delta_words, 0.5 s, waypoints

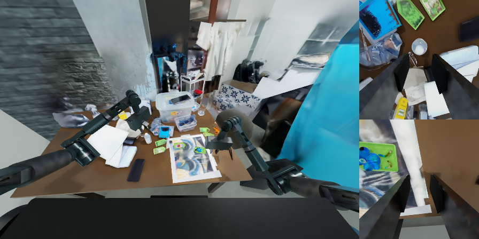R 244 667 346, -1 100 0, 100 0 -7, 30. L -255 560 464, -1 100 0, -44 -1 -90, 33. Base. Camera 721, 0 70 71, 100 0 0

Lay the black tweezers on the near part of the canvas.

R right 146 down 12 away 28 cw 4 tipright 1 open 1 L tipaway 0 close 1 B500500500
